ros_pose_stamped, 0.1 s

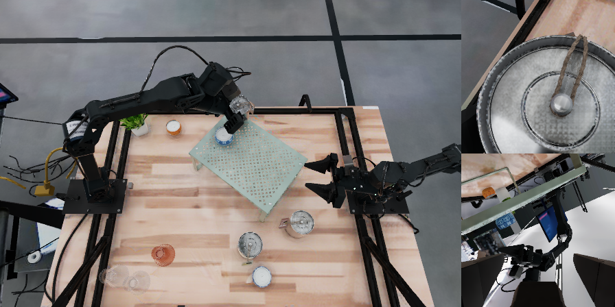R 9 -213 216, 18 98 -5, -88 18 44, 80. L 221 -6 241, 31 -62 -72, -90 -45 0, 75. Camera -255 10 934, 42 1 -91, 0 -100 0
right_pose: {position: {x: 0.0092, y: -0.2130, z: 0.2161}, orientation: {x: -0.326, y: 0.646, z: 0.550, w: 0.416}}
right_gripper: {position: 0.0798}
left_pose: {position: {x: 0.2211, y: -0.0063, z: 0.2412}, orientation: {x: 0.788, y: -0.488, z: 0.319, w: 0.197}}
left_gripper: {position: 0.0748}

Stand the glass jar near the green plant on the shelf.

right_pose: {position: {x: 0.0092, y: -0.2131, z: 0.2161}, orientation: {x: -0.326, y: 0.646, z: 0.550, w: 0.416}}
left_pose: {position: {x: 0.2201, y: -0.0073, z: 0.2390}, orientation: {x: 0.786, y: -0.490, z: 0.320, w: 0.198}}
left_gripper: {position: 0.0332}
